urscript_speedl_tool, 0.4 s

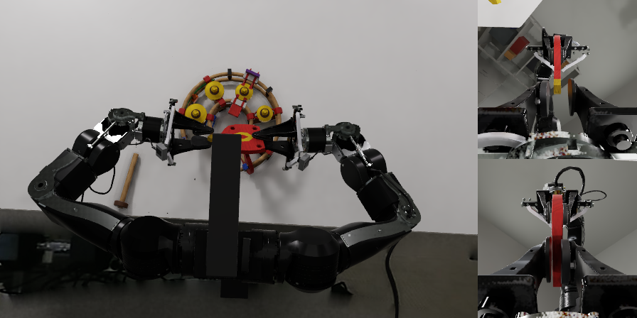R 39 1300 243, -99 -15 -2, -8 69 -72, 10. L -69 1289 245, 100 2 -9, 8 -69 72, 24. Camera 1560, 0 99 15, 100 0 0

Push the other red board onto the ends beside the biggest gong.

speedl(in_tool([0.000, 0.000, 0.000, 0.00, 0.00, 0.00]), a=5) # right
rq_move(255) # right
speedl(in_tool([0.000, -0.001, 0.020, 0.00, 0.00, 0.00]), a=5) # left
rq_move(181) # left
